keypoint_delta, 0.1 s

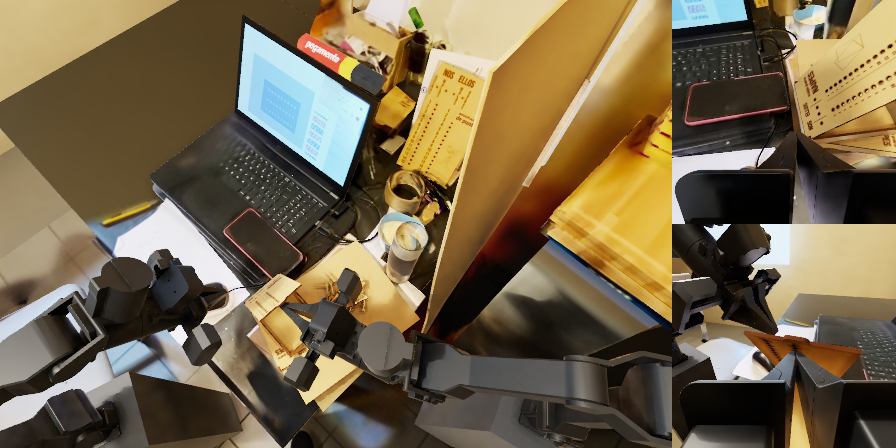R -79 612 154, -87 17 47, 47 0 88, 0. L -198 640 185, 60 66 45, 59 0 -81, 0. Camera 791, 0 90 44, 100 0 0

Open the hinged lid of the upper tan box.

R491487512500499498500499498 L475483470502490513500490512
